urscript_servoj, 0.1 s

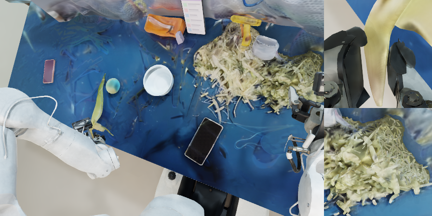R joints -88 -75 91 -127 -75 1 63, 463 -245 240, 82 11 -56, 14 -99 0, 120. L joints 6 -52 74 -116 -123 30 85, 130 486 68, 13 80 -58, 58 -54 -61, 14. Camera 333 -126 775, 0 41 -91, 26 -88 -40
servoj([-1.5443, -1.3119, 1.5898, -2.2096, -1.3079, 0.0116, 1.0988]) # right
rq_move(0) # right
servoj([0.1005, -0.9088, 1.2931, -2.0272, -2.1505, 0.5257, 1.4853]) # left
rq_move(225) # left

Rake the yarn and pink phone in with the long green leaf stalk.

servoj([0.0429, -0.9457, 1.3795, -2.0557, -2.1477, 0.4769, 1.4363]) # left
rq_move(255) # left
